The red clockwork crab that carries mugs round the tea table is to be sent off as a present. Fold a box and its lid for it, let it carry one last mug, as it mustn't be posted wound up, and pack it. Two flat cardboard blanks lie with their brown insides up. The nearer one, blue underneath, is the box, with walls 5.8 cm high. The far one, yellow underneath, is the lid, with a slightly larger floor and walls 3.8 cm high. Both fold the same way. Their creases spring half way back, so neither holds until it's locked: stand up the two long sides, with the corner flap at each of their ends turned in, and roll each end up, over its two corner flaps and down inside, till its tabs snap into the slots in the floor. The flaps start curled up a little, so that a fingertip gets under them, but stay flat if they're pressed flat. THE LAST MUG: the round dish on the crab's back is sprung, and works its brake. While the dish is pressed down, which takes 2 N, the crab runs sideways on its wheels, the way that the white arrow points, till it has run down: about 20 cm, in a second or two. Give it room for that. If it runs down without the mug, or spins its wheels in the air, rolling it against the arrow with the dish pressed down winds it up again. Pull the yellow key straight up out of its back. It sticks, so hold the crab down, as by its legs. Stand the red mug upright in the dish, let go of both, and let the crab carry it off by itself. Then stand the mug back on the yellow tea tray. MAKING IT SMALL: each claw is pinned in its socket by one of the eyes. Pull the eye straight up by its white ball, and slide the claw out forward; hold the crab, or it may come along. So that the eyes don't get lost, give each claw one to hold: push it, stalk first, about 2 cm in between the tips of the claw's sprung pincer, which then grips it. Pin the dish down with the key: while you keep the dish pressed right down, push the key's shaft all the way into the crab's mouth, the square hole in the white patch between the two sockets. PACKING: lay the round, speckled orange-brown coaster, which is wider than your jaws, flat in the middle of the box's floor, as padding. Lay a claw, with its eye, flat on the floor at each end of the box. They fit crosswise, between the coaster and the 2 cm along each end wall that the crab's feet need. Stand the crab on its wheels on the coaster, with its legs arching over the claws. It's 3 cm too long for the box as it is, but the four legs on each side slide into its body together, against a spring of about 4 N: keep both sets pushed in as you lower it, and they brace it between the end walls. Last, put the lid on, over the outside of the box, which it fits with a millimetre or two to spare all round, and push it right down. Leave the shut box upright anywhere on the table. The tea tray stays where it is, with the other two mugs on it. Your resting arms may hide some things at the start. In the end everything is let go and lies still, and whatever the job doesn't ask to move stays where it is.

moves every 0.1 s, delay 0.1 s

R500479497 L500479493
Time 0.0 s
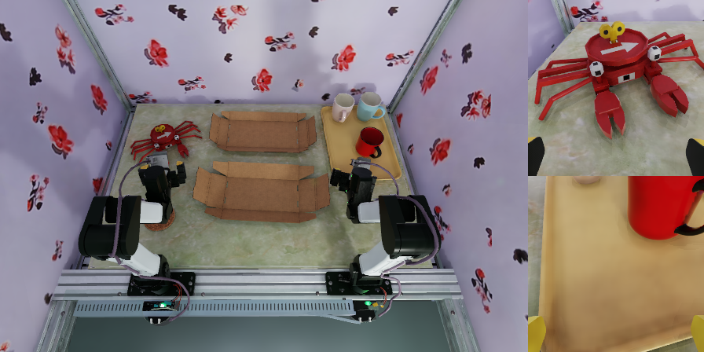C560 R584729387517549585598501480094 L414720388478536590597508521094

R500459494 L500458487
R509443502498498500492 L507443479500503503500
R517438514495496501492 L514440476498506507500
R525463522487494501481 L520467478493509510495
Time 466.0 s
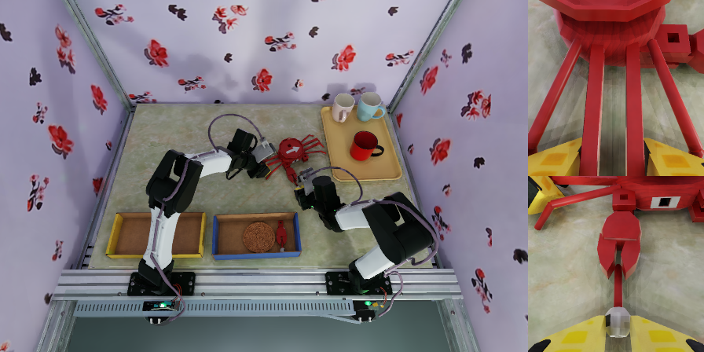C560 R536735374463560571589501546016 L506737399562573530546498411033

R505500491 L499501498
R503501494 L499501499
R500506500 L499501499
R498509503497500498500 L499501499
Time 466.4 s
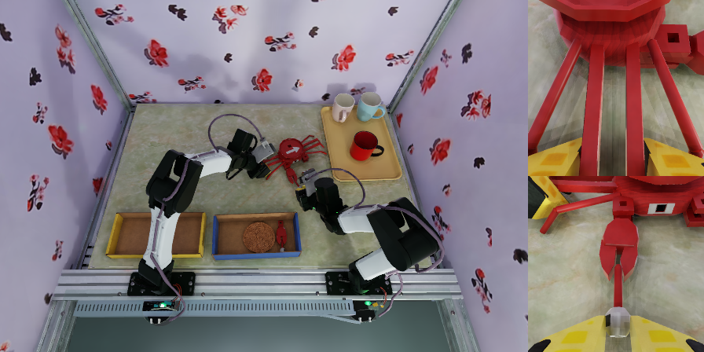C560 R537733372462558572589501546016 L506737399562573529545497411033

R499508504497501498500 L499501499
R497508507498501498500 L499501499
R496508509 L499501499
R496509509497501498500 L499501499
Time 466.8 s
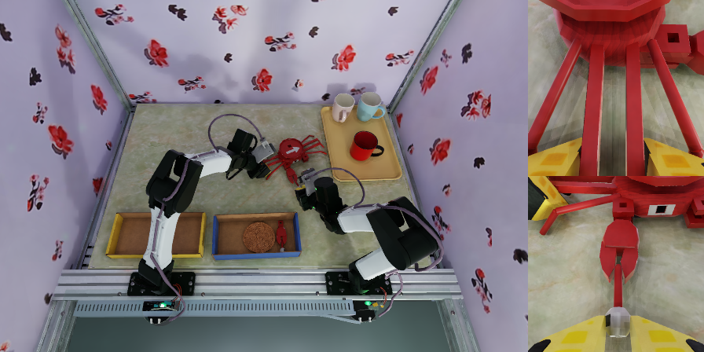C560 R537733373463559572589501546016 L506737399562573529545497411033

R495507510
R495505512 L499501499
R495505511
R495504509
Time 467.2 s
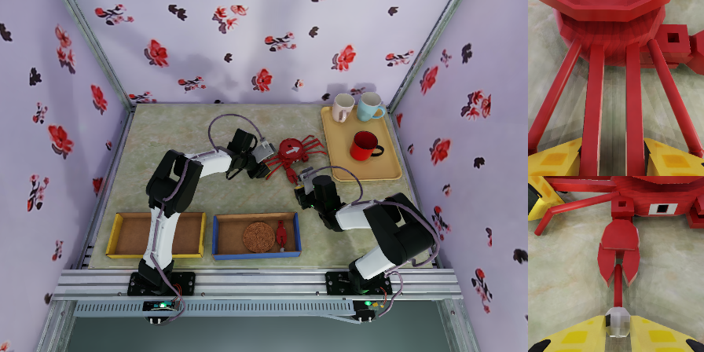C560 R536734374463560571589500546016 L506737399562573529545497411033

R497504507 L499501499
R497504506
R497504506
R497504506
R497504506
R497504506
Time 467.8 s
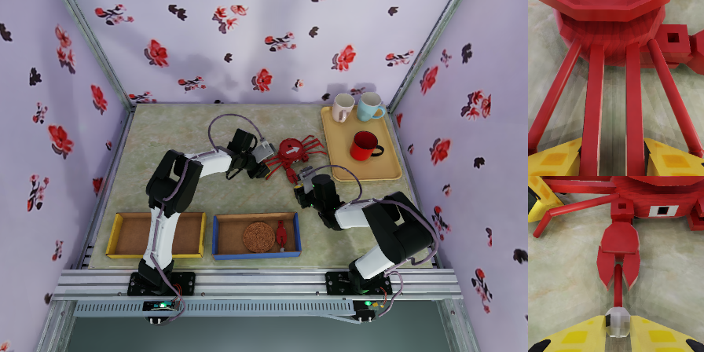C560 R536734375463560571589500546016 L506737399562573529545497411033

R497503505
R498503502
R499502500
R499502500
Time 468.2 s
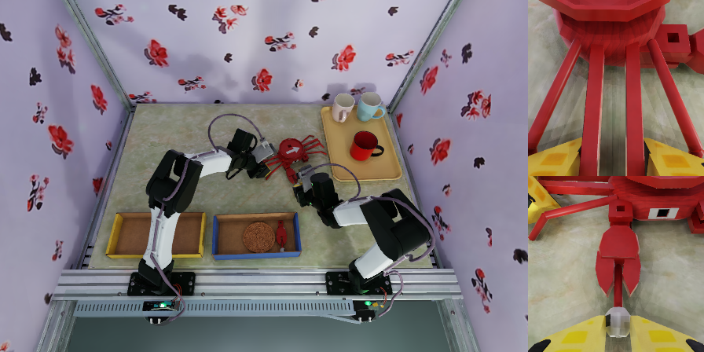C560 R535735376464561571589500545016 L506737399562573529545498411033

R499502500
R499502500
R499502500
R499502500
R499502500
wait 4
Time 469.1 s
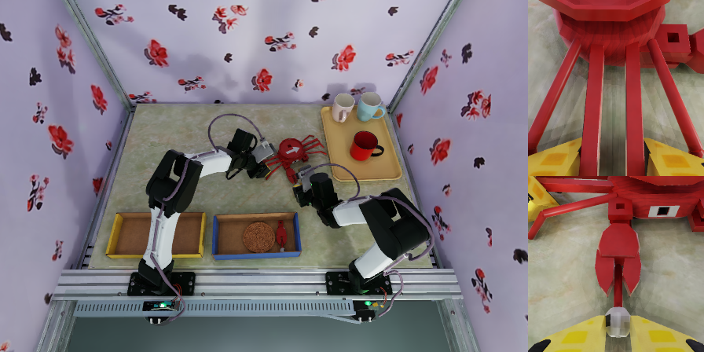C560 R535735377464561571589500545016 L506737399562573529545498411033

R500500500500499501515
R500500500500499501515
R500500500500499500510
hold
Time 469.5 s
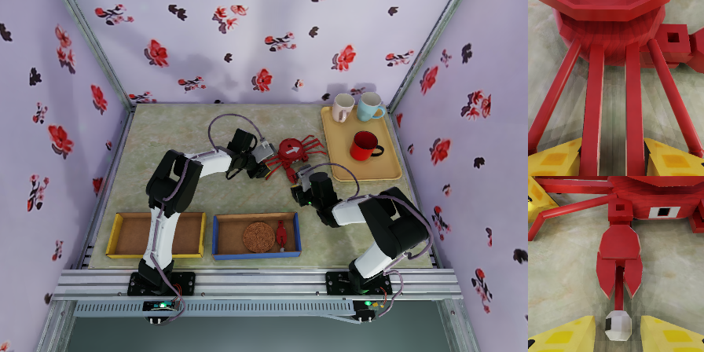C560 R535735377464561571589500545029 L506737399562573529545498411033

R501500498
R502501497
R503485494
R504468491
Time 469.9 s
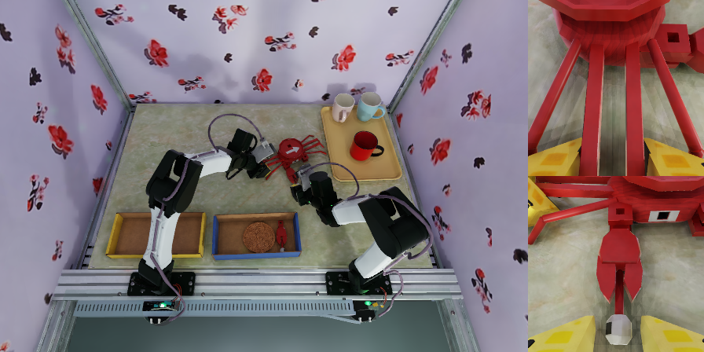C560 R535735377465561571589500545029 L506737399562573529545498411033

R503461494495499497500
R501463499490499495500
R500486500480499490508
R502508496473499486508
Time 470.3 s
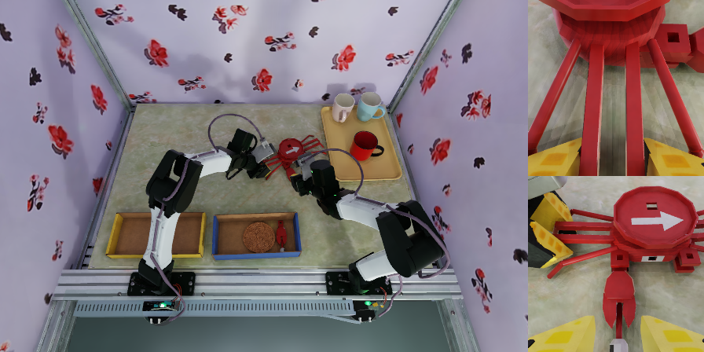C560 R533720381464560572589500545031 L506737399562573529545498411033

R505522492468500484508
R506528490466500483500
R507526489467500483506
R507520489468500484500
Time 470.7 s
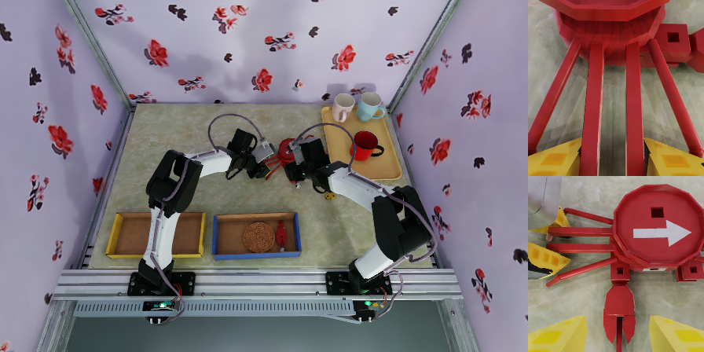C560 R530719387472578556589500545041 L506737399562573529545498411033

R507517488468500484507
R507516487468500484505
R509517486467500484507
R510517484466500483500
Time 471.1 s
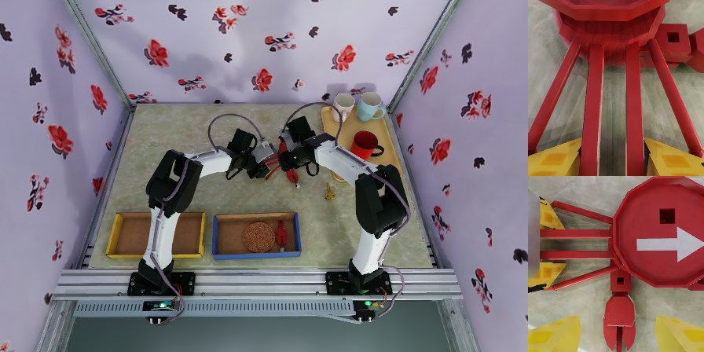C560 R527719393482591537589500545049 L506737399562573529545498411033

R513516478472500487500
R516518472478500489500
R517518470483500492500
R514517477486500494500
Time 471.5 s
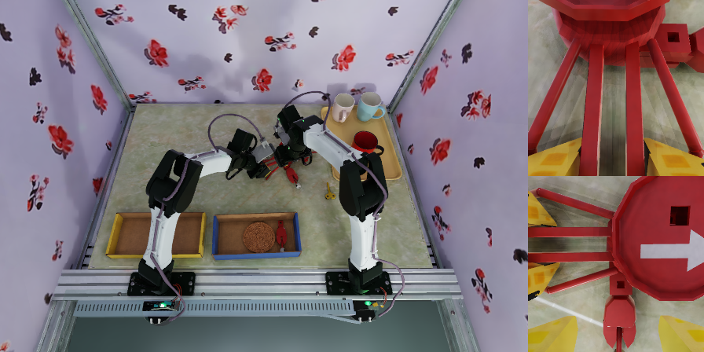C560 R527722394490597521589500545052 L506737399562573529545497411033

R510518483488500495500
R509517485490500495500
R509516486490500496500
R509514486491500496500
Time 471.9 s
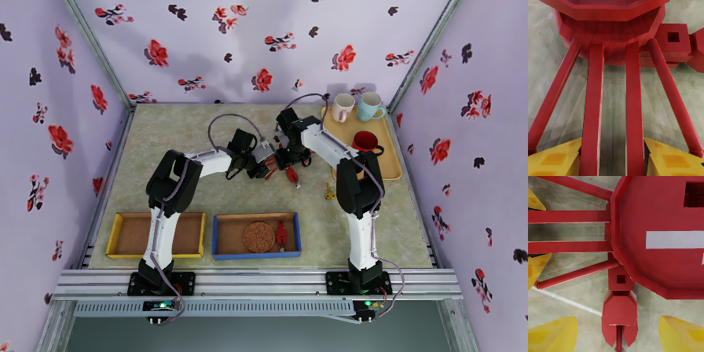C560 R527726393493598516589500545052 L506737399562573529545497411033

R509510486491500497500
R509508485492500497500
R509506485492500497500
R510506485493500497500
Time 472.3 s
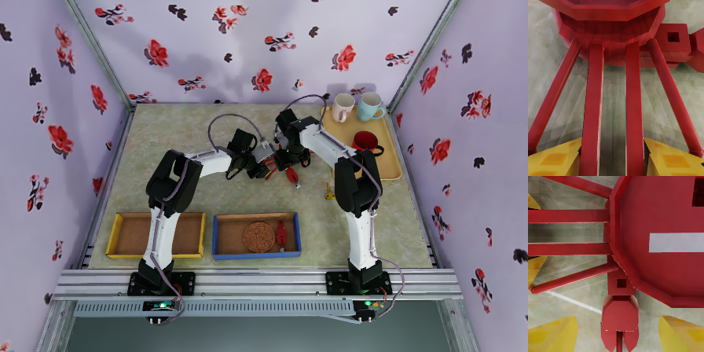C560 R527727393493599514589500545052 L506737399561573529545497411033

R510506485493500497500
R510506485493500497500
R509506485492500497500
R509506485492500497500
R509506486493500497500
R508506488494500498500
R507505489495500498500
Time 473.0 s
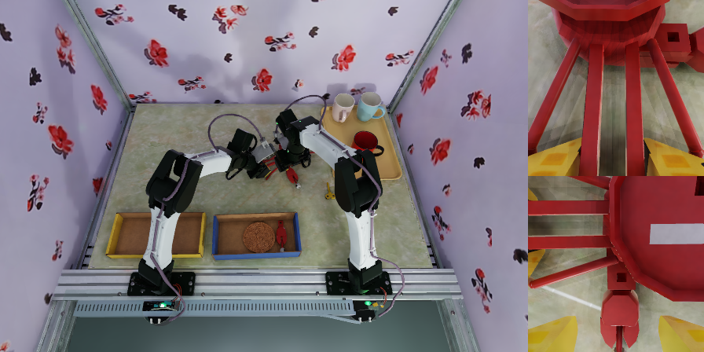C560 R528727392494599513589500545052 L506737399561573529545497411033

R507505489495500498500
R507505489495500498500
R507505489495500498500
R507505489495500498500
R507505490495500498500
R507505491495500498500
R505504493496500498500
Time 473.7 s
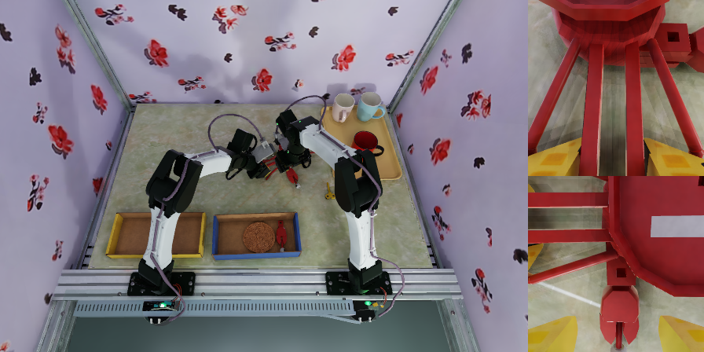C560 R528727391495599511589499545052 L506737399561573529545497411033

R504504494497500499500
R503504496
R503504496
R502504496
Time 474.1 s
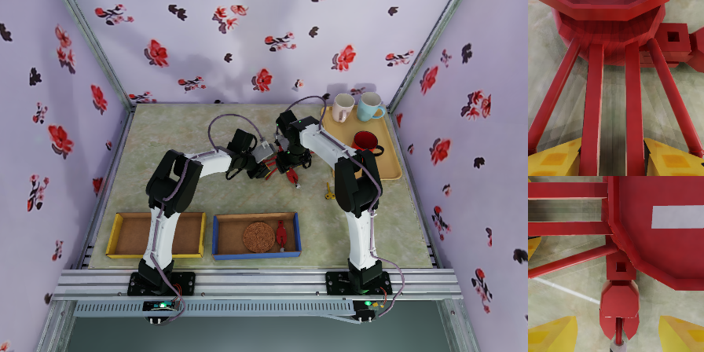C560 R529728390496599510589499545052 L506737399561573529545497411033

R502504496
R502504496
R503504496
R503504496
R502503497
R501503497
R501502497
R502502497
R502502498
R501502497
R501502497
R501502497
R502502498
R502502498
R501502498
R501508498 L500502500
R501513498 L500504500
R501517499 L500505500
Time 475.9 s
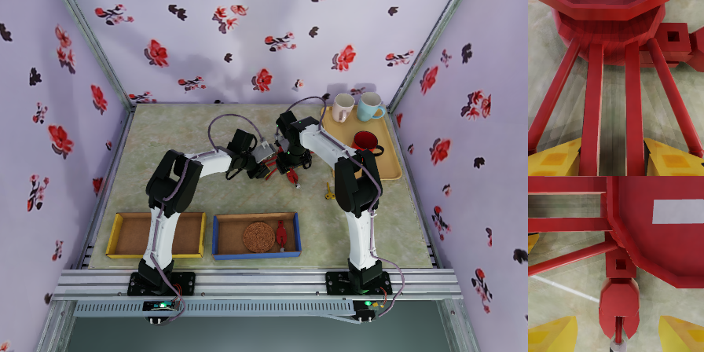C560 R529728389496600508589499545052 L506737399561573529545497411033

R499513502 L500505500
R498512505 L500505500
R497511507503499502500 L500505500
R497512508503500502500 L500505500
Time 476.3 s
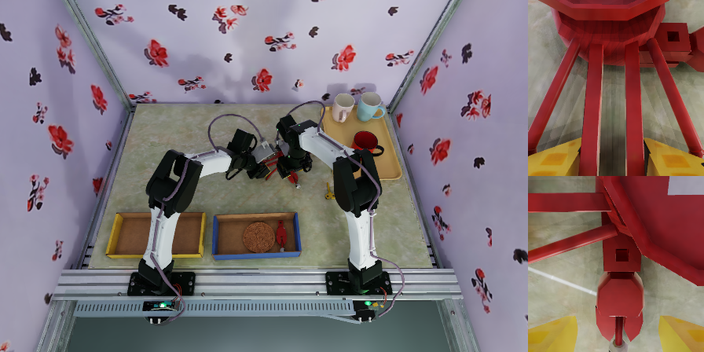C560 R530732387498600505589499545052 L506737399562573529545497411033

R497512508503500502500 L500505500
R497512509503500502500 L499505501
R497510508503500502500 L499505501
R497508508503500502494 L499505501
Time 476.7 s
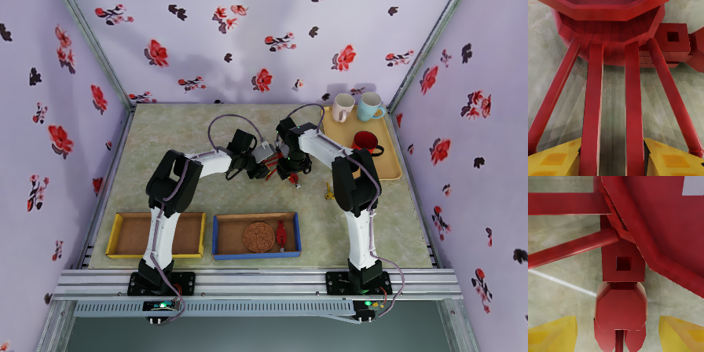C560 R530734387498600505589499545052 L506737398562573529545497411033

R497505508503500502494 L499505501
R497504508502499502488 L499505501
R498504507502499501488 L499505501
R498504507502500501488 L499504501
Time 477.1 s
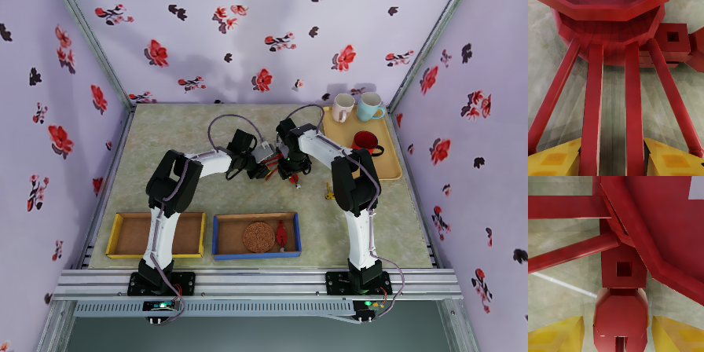C560 R530735387498600506589499545041 L506737398562573529545497411033

R498503507502500502488 L499504501
R497502508503500502488 L499504501
R497502507503499502488 L499505501
R498502507502500502494 L499505501
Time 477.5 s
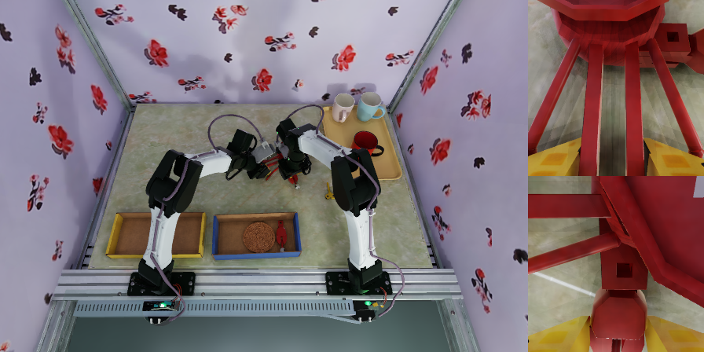C560 R530736387498600506589499545034 L506737398562573529545497411033

R498502507502500502494 L499504501
R498502507502500502494 L499504501
R497502507503499502504 L499504501
R497502507503499502500 L499504501
R498502507 L499504501
R498502507 L499504501
R498502507 L499504501
R497502507 L499504501
R498502507 L499504501
R497502507 L499504501
R497502507 L499504501
R497502507 L499504501
R498502507 L499504500
R498502507 L499504501
R501501499502500501500 L499504501
R505501492 L499504501
R509500485 L499504501
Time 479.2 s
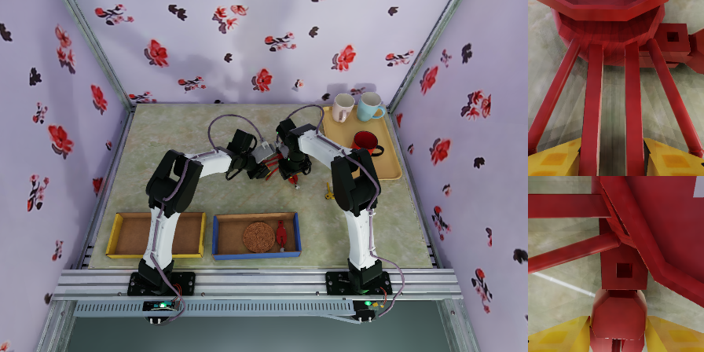C560 R530736387497600506589499545034 L506737398562573529545497411033

R513500478 L499504500
R515499472498499498500 L499505500
R518498465495499497500 L498505500
R518483464493499496500 L496505501498496500500
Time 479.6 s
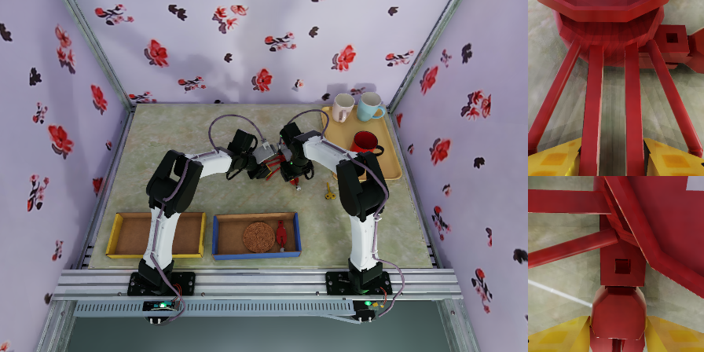C560 R531736386493599513590500544034 L507737398563572528541500409033

R518468464492499495500 L494505503497495500500
R516464466491499495500 L492505505498494501500
R513451472494499496500 L492505506498494501500
R508440483 L491505506498494501500
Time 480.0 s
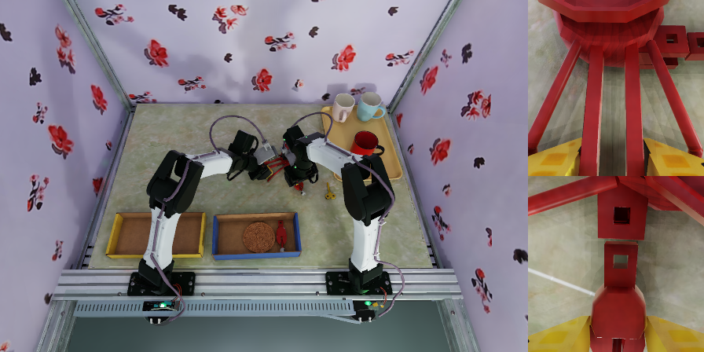C560 R535734378497600507590500544034 L508737397564572527540499408033

R504436489 L492505506498494501500
R499438481502502500500 L492503506498494501500
R495444468501505500500 L492502506498495501500
R494453463500507499500 L492501506498495501500
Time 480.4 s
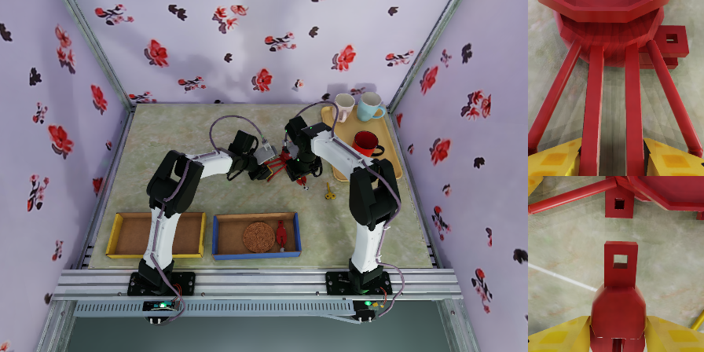C560 R535721377497600507590500544034 L508737397564572527540499408033

R488463458500510499500 L492501506498495501514
R486473456500513499500 L492501506498495501514
R486479454501515499500 L493500507498494501510
R487484451501517498500 L494496509499494500500
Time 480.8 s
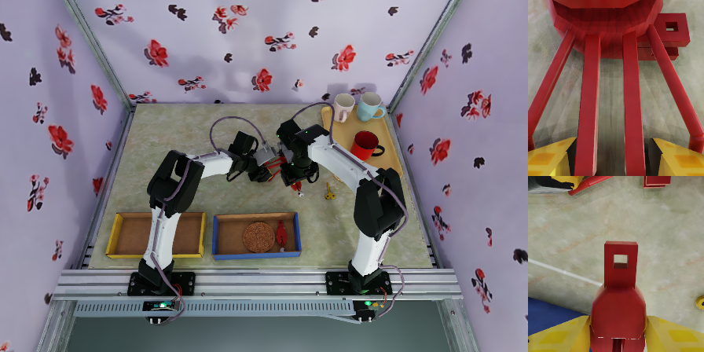C560 R529714366496600507592501539034 L508738396564572526540498408045

R489485452501519498500 L494496509499494500500
R490485456502519498500 L494495509499495500500
R489486457502520498500 L491481507499495500500
R488486458503519498500 L488468505499495500500
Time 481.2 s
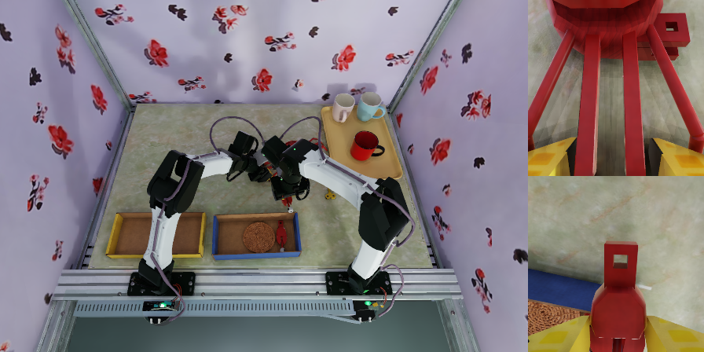C560 R521713353497600506596502527034 L508738396564572526540498408045

R490487461503518498500 L486458505499494500500
R488487466503517498500 L478447504500492500500
R486486471503516498500 L472437506502490499500
R487486476503513498500 L470432510505489498500
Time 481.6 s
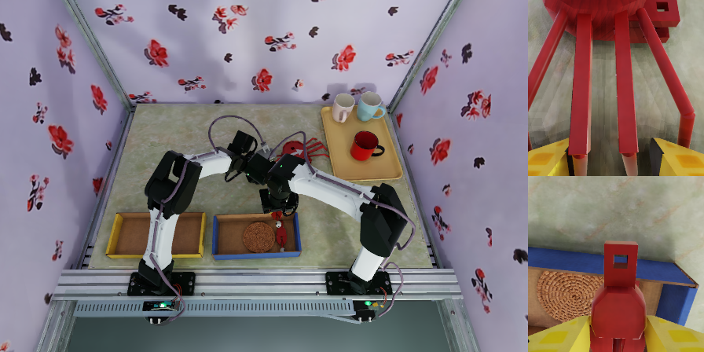C560 R513713341497600507599502516034 L505737393561576522540494409046

R484486482503511498500 L461435514507485497494
R482488488503509497500 L454444515507481497494
R481491490502507496500 L448452513505479498500
R481493491502505496500 L447453515506478498500
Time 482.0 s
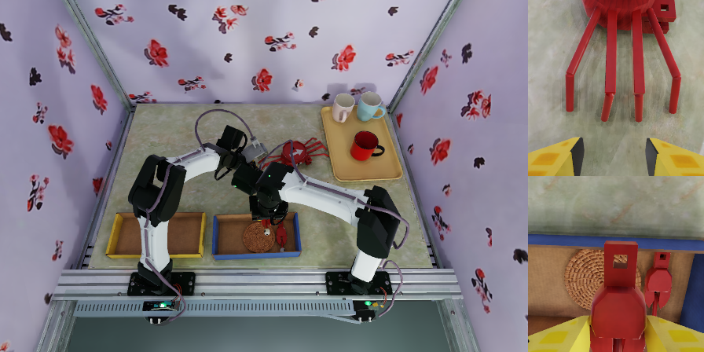C560 R504712335496600508600503509034 L495729391558577526548494413041

R482492491502505496500 L448451517507477498500
R482491492502504496500 L448450516508477497500
R482491492502503496500 L448450515508477497494
R482491492503503496500 L447451514508477498494
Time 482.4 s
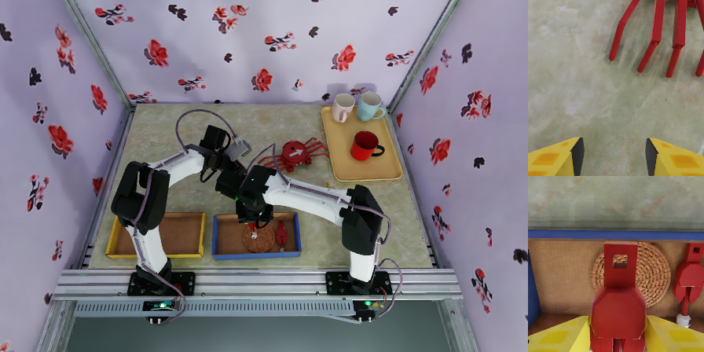C560 R495712333496600507600503507034 L481725391551579534562494422040

R483492492503503496500 L446452514508478498494
R483492492502503495500 L446453513508478499493
R483492492502503495500 L445454511508477499494
R483492492502502495500 L445455510507477499500
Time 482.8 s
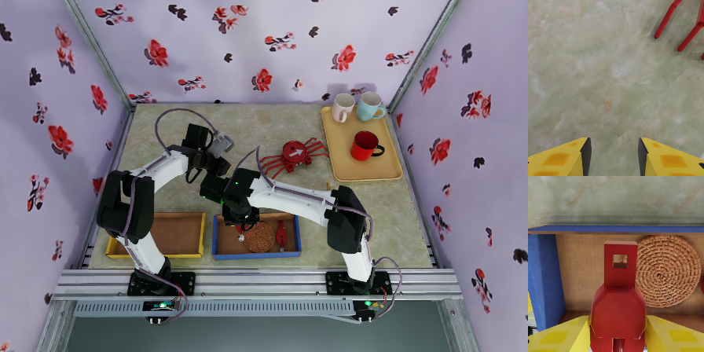C560 R485712331496600508600504506034 L467721391544580541574494433030

R488498492502502495500 L445455508508478499495
R492503492502502495500 L444456508508478499495
R495506493502502494500 L447458507508479500500
R498503495503502495500 L459460507508482500500
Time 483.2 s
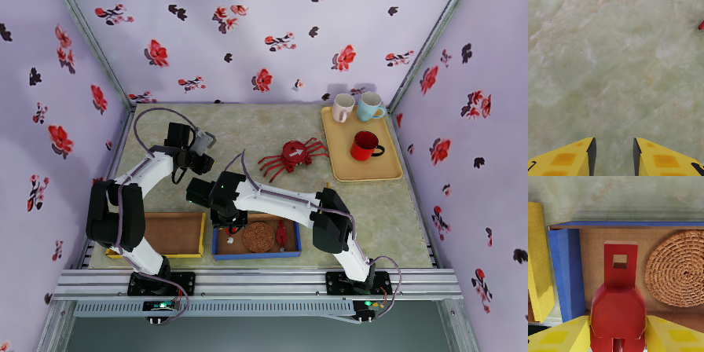C560 R478714329497600507600503506034 L452717391535581547584495446025

R501503497503502496500 L465462507508484500500
R505502499503502497500 L468462506508485500500
R506503500503502497500 L467462507508485500500
R506506500503502497500 L468461508509486500500
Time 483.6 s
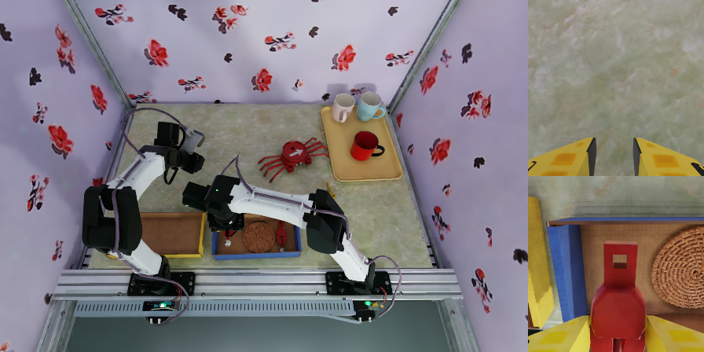C560 R477716328498600506600501506034 L444716391530582549589496454025

R504505501504501498500 L472461508510487500500
R503503501504501499500 L475460509510488500500
R502502501504501499500 L476460509511489500500
R502501501504501499500 L476460509511489500500
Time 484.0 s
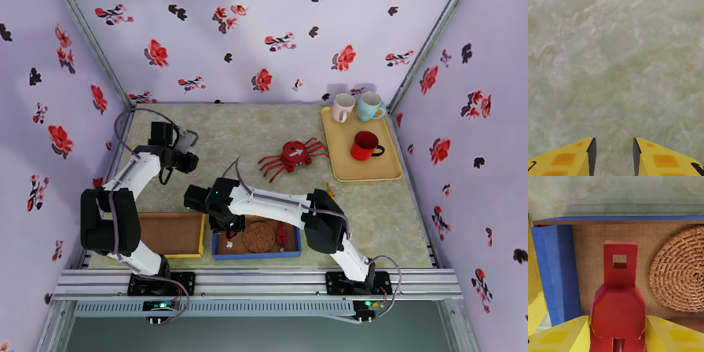C560 R478720328500600506600500505034 L439715390526583550591496459025

R502500501504501499500 L476459510511489500500
R502500501504501499500 L477459509511489500500
R503499501504501499500 L481460509511490500500
R503498501504501499500 L483460510511491500500
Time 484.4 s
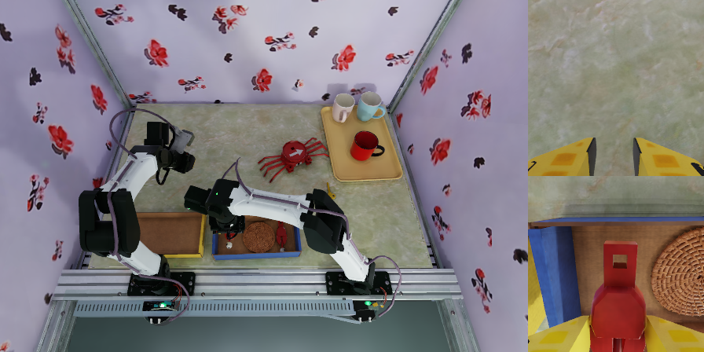C560 R477721328499600506600500505034 L436715390525583550592496462025

R503497501504501498500 L485460510511492500500
R503495501504501499500 L485461511511492500500
R503495501504501499500 L485460511512492500500
R503495501504501499500 L486460512512492500500
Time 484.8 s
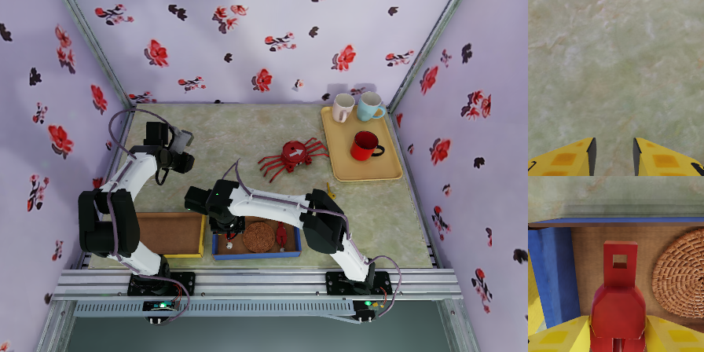C560 R477721328499600506600500505034 L436715389524583550592495462025

R503495500503501498500 L486460512512492500500
R504495500503501498500 L486460512512492500500
R504495500503501498500 L486460512512492500500
R504495500503501498500 L486460512512492500500
R504495500503501498500 L488462512511493500500
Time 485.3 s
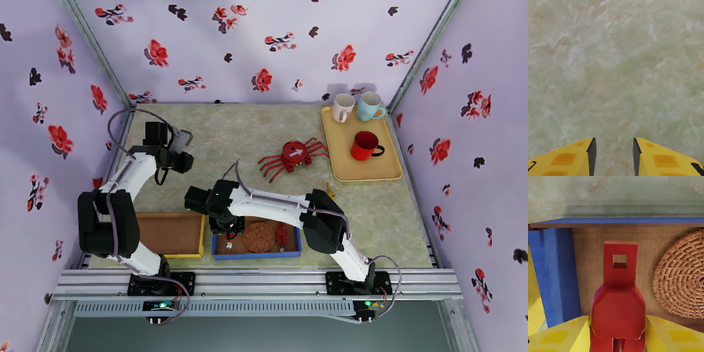C560 R477721328499600507600501505034 L435713389523583551593496464025

R504495500503501498500 L492469511510496500500
R503495500503501498500 L496481508506498500500
R503495499 L498491505503499500500
R503495499 L498492505503499500500
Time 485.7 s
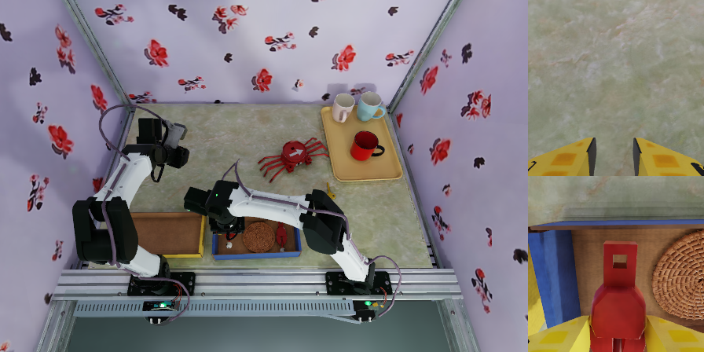C560 R477721328500600508600500505034 L433707391521579557595498468025

R503495500 L498492505503499500500
R503495500 L498492505503499500500
R503495500 L498492505503499500500
R503495500 L499492505503499500500
R503495500 L499493504
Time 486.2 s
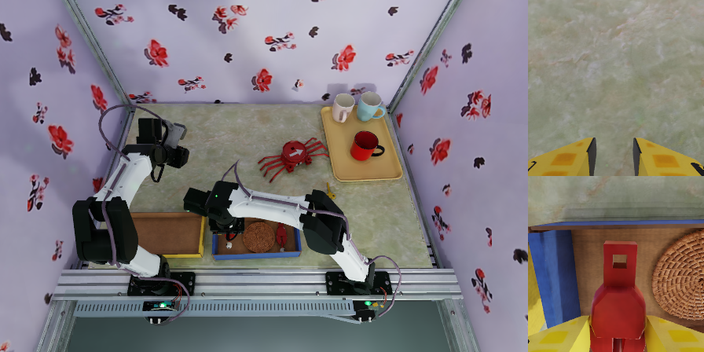C560 R477721328500600509600500505034 L433707391521579558595498468025

R503496499 L499493504
R502497499 L499493504
R502498499 L500493504
R501498499 L500493504
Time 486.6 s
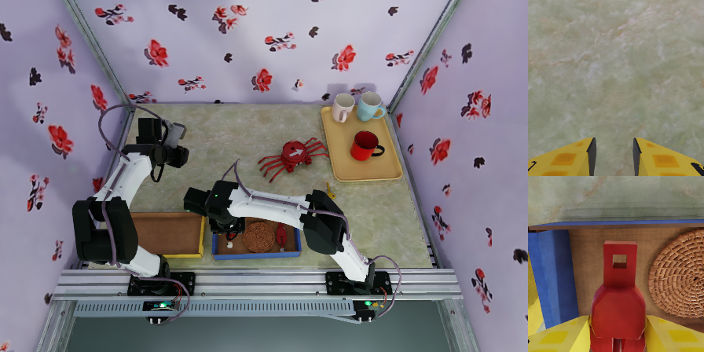C560 R478721328501600509600499504034 L433707391521579558595498469025

R500498500 L500493504
L500493504
R500498500 L500493504
L500494504
L500495503
L500496502
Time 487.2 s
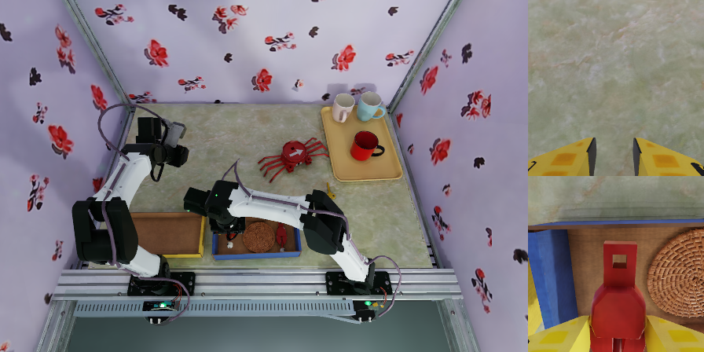C560 R478721328501600509600498504034 L433706392521579558595498469024

L500497502
L500497502
L500497502
L500498502
L500498502
L500498502
L500498502
L500498502
L500498502
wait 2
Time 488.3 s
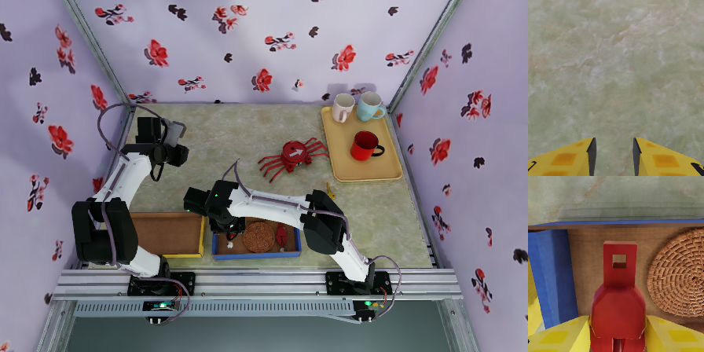C560 R478720328501600509600498504034 L433705392521578559595498469024

hold
R501505498
R502510496
R502518497
R501525498
R497526500501501503500
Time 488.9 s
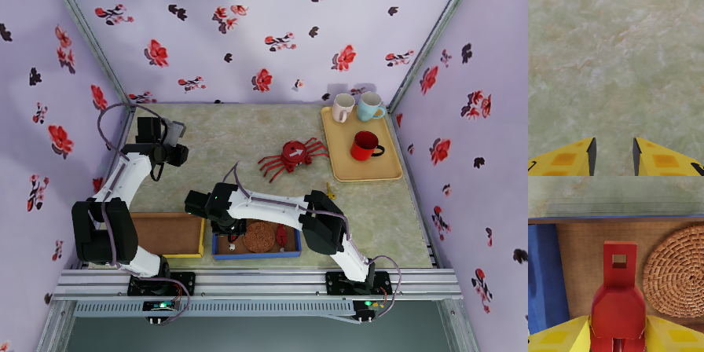C560 R480724327505600508600495505034 L433705392521578560595499469024

R494525501501501505500
R492519502501501505500
R492516502501500505500
R492515502501500505500
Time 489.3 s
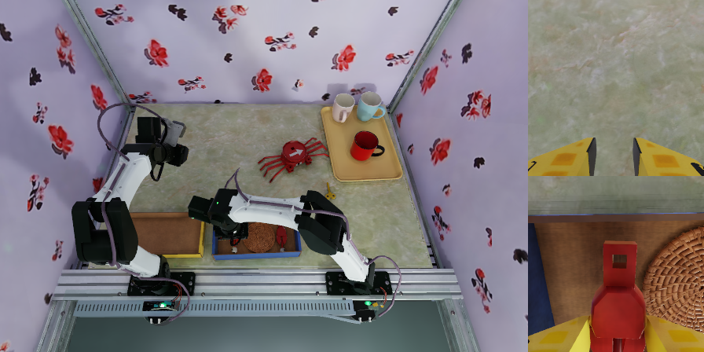C560 R481729327504600509600496505034 L433705392521578560595499469024

R495518501501500503500
R496517500
R495516501
R496517501
